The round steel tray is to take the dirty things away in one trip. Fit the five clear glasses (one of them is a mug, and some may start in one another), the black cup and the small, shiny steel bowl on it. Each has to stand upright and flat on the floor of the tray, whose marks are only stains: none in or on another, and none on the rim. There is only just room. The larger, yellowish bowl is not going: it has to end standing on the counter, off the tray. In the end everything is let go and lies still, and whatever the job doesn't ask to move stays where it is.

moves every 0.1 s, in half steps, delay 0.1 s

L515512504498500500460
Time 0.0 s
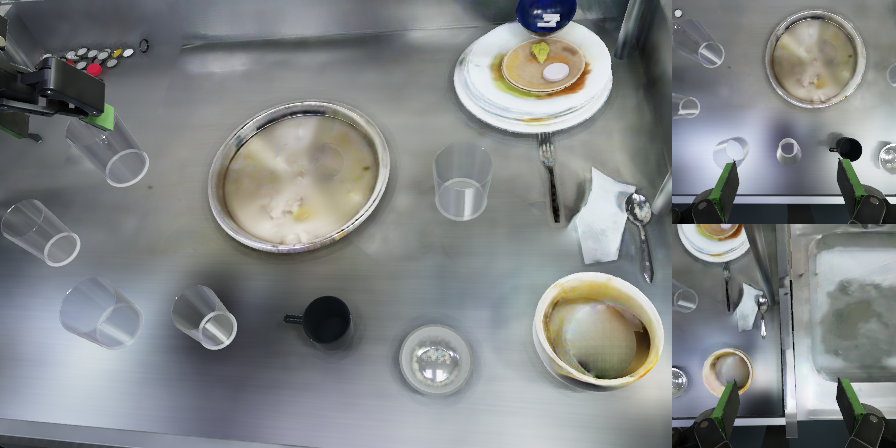C553 R601581326506587548599500488088e567540179 L421581349506588547600499490088e422538199

L527524509496500500460
L563554518490500503460
L592578527486500504462
L621608529480500502477
L632628528474500503488
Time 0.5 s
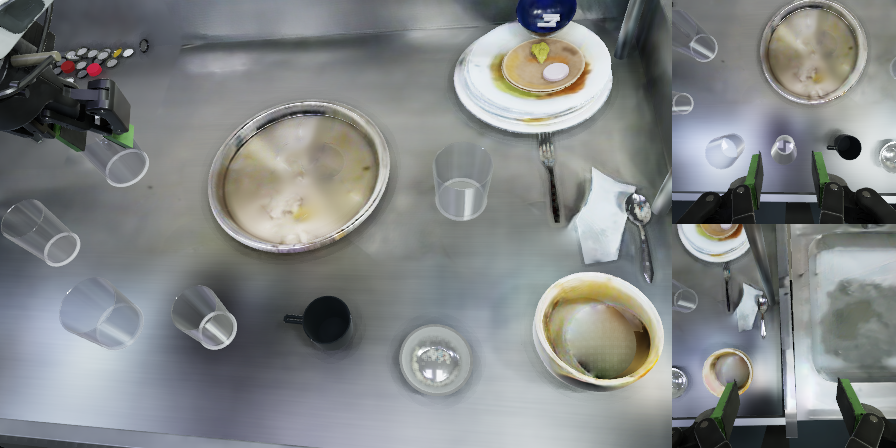C553 R601581326506587548599500488088e567540179 L431590350503591542600502490039e423534204

L631642518470500504500
L628648510468500504500
L621654497466500504500
L615656486464498504500
L610658474464498504500
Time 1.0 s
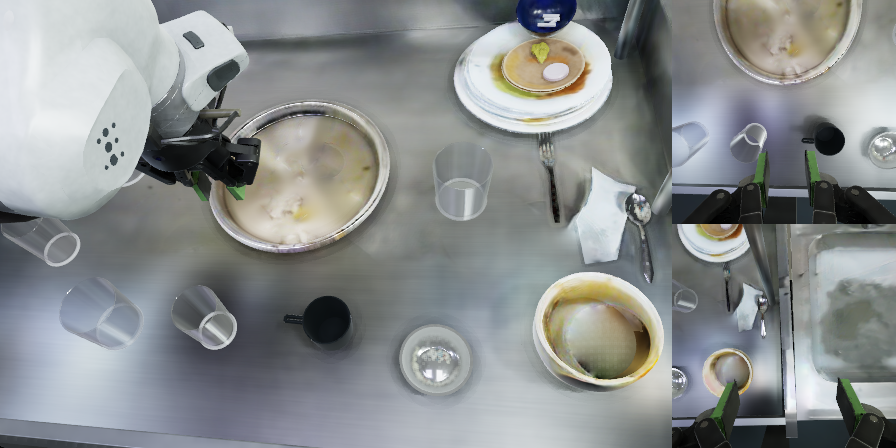C553 R601581326506587548599500488088e567540179 L453619349497597524599506489035e426521224

L607658469464498504500
L602656461466498502500
L599658455466498502500
L587646455470498500500
L577632456474498501500
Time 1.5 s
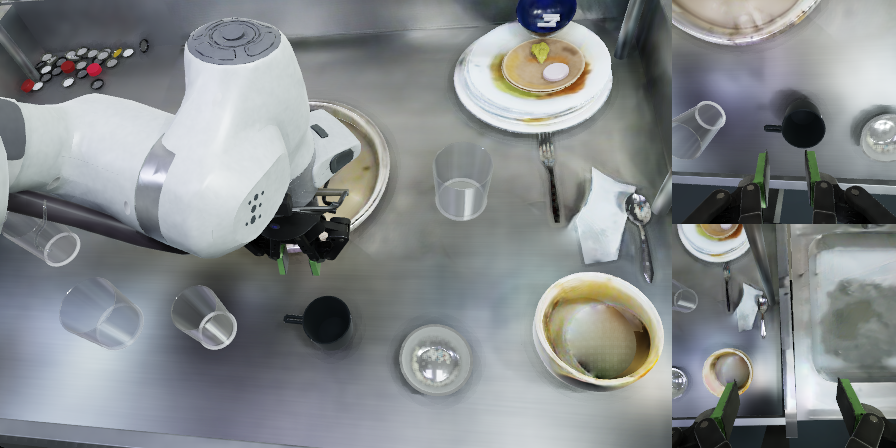C553 R601581326506587548599500488088e567540179 L469648338491600503599509488035e432513250

L559602471480498500500
L544576480486498502500
L528542497492498501500
L517518508
L510502513
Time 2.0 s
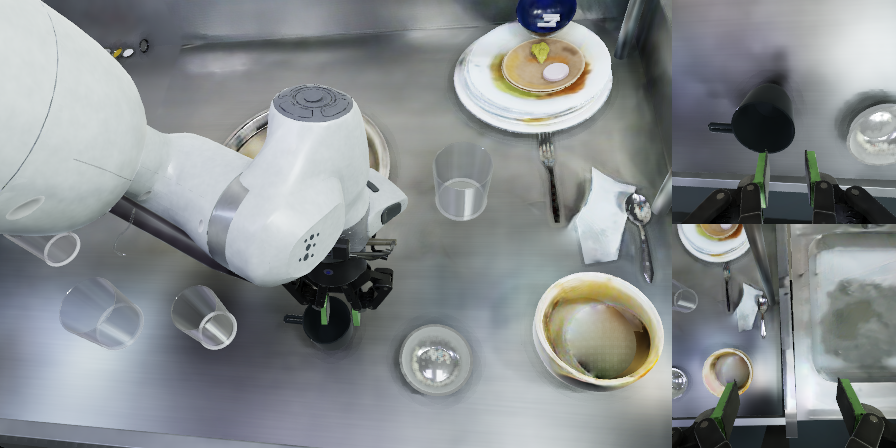C553 R601581326506587548599500488088e567540179 L476663332491599492599508488035e436513269

L504496516
L502496514
L501498512
L501498510
L501500506
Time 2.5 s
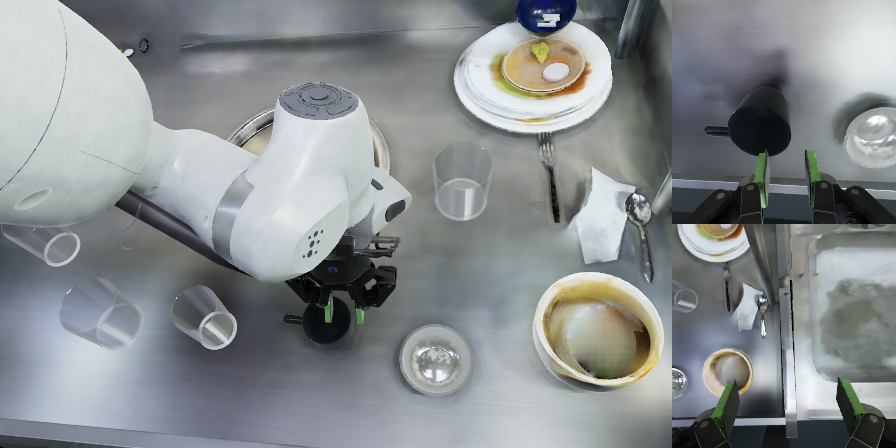C553 R601581326506587548599500488088e567540179 L477663333491599494599508488035e436513270

hold
hold
hold
hold
hold
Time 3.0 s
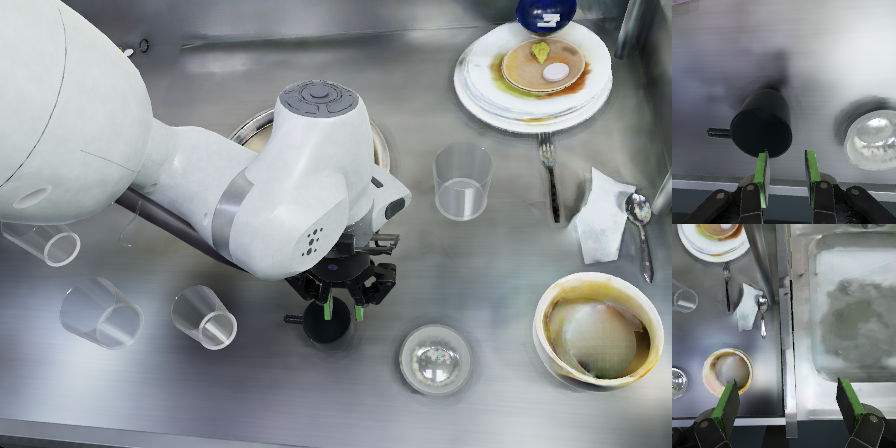C553 R601581326506587548599500488088e567540179 L476663334491599494599509489035e436513271

hold
hold
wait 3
L500508502
L500516502
L500530504
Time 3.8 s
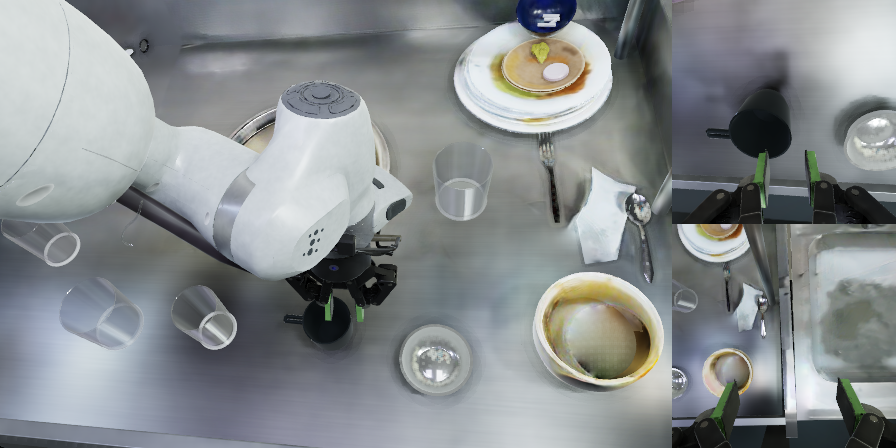C553 R601581326506587548599500488088e567540179 L476663334490599494599509488035e437514273

L502542504
L504552503
L504556503
L505550505
L503542506
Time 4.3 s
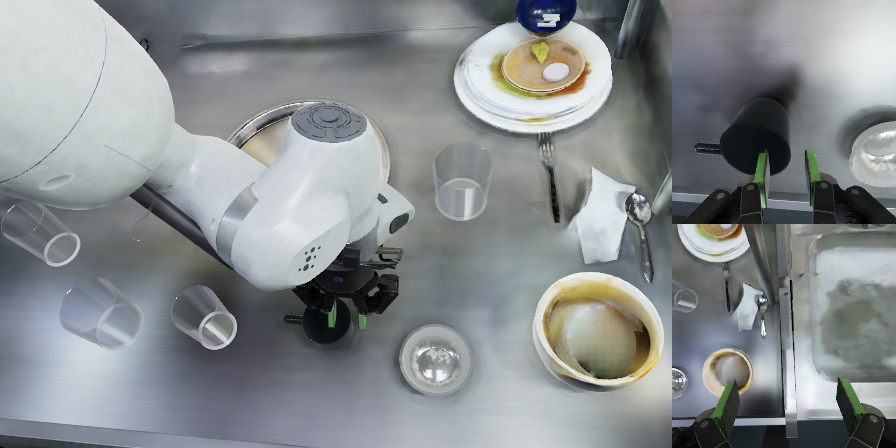C553 R601581326506587548599500488088e567540179 L477671334490599494599509488035e437516281

L501526506
L501514506
L499504504
L499498504
L496498502
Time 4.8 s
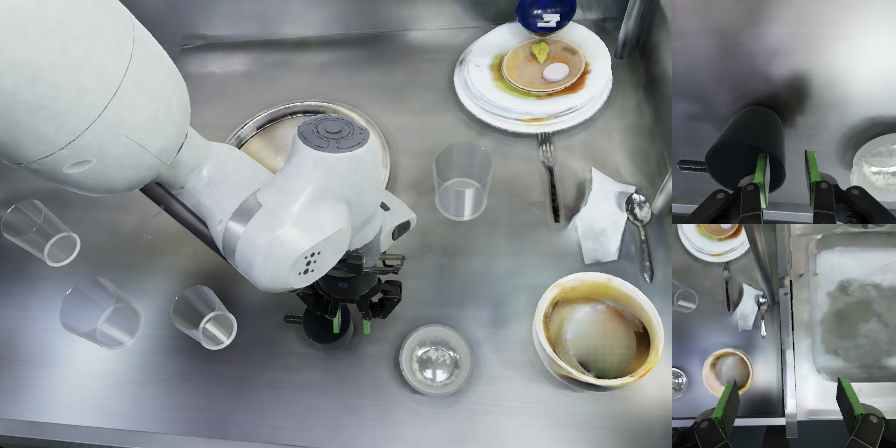C553 R601581326506587548599500488088e567540179 L477675335491599493599508488035e437518287

L496498502
L496498500502500500465
L498498500502502500465
L498498498502502500465
L500498496502502500480
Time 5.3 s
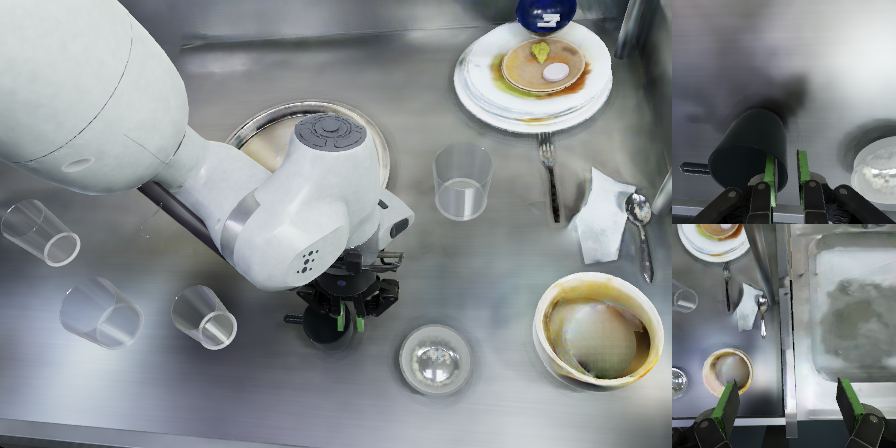C553 R601581326506587548599500488088e567540179 L477675336491599493599508489006e437518287

L499498494500502500494
L497498494500502500495
L497498494500500500495
L495498495500500500495
L495498495
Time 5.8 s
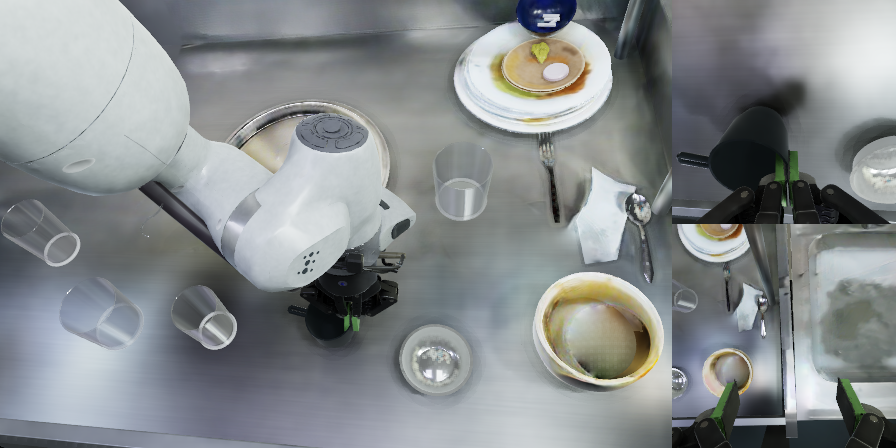C553 R601581326506587548599500488088e567540179 L477675336491599494599508488005e437517287

L495498495
L496498497
L496498497
L498484496
L498468496
L488444516
